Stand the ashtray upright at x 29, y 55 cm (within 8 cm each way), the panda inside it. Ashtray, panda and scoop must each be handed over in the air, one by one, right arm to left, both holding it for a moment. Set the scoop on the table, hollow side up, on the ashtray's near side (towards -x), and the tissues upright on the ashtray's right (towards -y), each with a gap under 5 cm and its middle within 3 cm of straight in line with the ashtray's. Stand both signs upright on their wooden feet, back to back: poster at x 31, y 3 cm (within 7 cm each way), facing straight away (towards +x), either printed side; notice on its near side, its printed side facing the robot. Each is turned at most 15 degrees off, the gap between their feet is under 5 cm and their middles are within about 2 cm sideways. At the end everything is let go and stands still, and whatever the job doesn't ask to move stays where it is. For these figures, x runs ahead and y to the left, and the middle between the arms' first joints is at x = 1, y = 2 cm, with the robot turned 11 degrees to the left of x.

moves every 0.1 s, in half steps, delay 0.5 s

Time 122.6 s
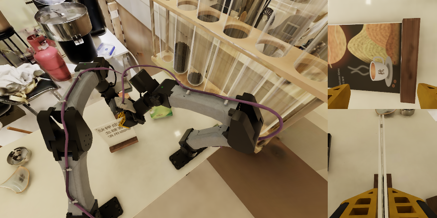C555 R457630321422552464459501591006 L446654366521597515552502415065

L508516463480498495500
L503506471488500497500
L500506479491500499500
L498504487495502501500
L499500495
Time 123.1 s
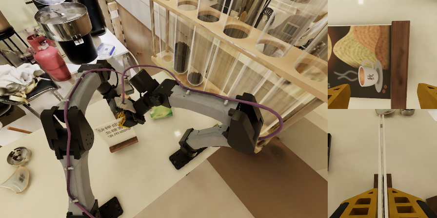C555 R457630321422552464459501591006 L449658363526596507553492415065

hold
hold
hold
hold
hold
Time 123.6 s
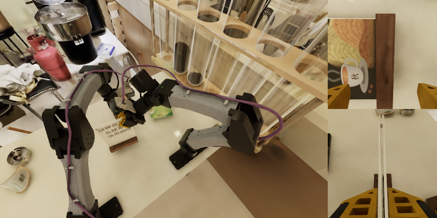C555 R457630321422552464459501591006 L450659359527596501553486416065

hold
hold
L496498502
L496498502
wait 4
R498504499 L501506503
R494508499 L507512504
R492518498499500502495 L513524505
R489524498 L516530509
R487522499 L516532512
R486514501 L513530514
R484508504503500506495 L508526514
R485508505501500505495 L506526513
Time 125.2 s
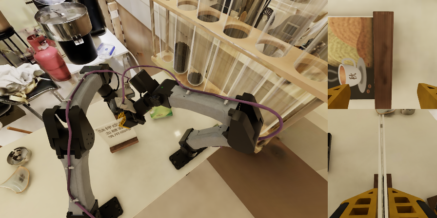C555 R458631321423552464459502591006 L450661358527596500552485416065

R485510505 L506526513502498501500
R486510504 L507524511
R486512504 L506524510
R487512502 L506526510
R487510502 L503526506
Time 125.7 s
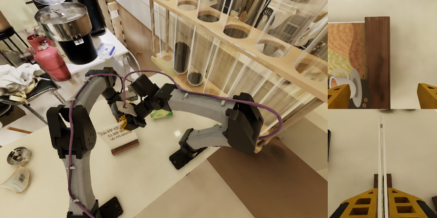C555 R457635321423552464459502591006 L453665358527596500551486415065

R489508503 L501526505
R490508501 L501522505
R492508502 L501522505
R492508502 L501520505
R493508500 L501520505
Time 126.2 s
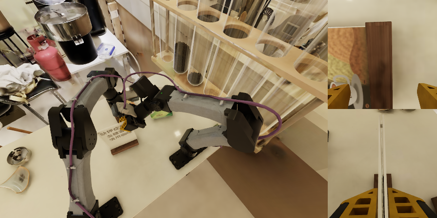C555 R457636321422552464459501591006 L453666359526596501550487414065

R497506498498500499540 L502518504498496499460
R501506498498500499540 L501510503498496499460
R503506499499500497526 L502504501500498500460
R505510499 L502498501501498498473
R505508499 L502498501501500498478
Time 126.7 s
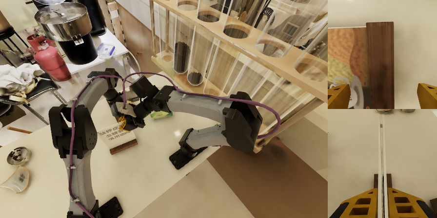C555 R456636321422551464459500591006 L454667359526596501550487414065

R505508499 L502498501501500498478
R505508499 L502498501501500498478
R505508499
R505506499
R504506498
